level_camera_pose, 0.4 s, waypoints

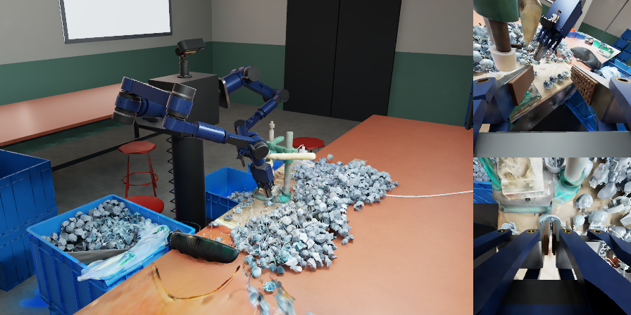R 141 787 1688, 25 89 38, 84 0 -55, 3. L 65 713 1841, 14 36 -92, -92 -29 -26, 53. Camera 860, 0 34 94, 100 0 0
R535697672525589538584500445003 L516678710514536408408471474053

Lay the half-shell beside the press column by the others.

R503697657525589538583500444000 L516678710514536408408471474054
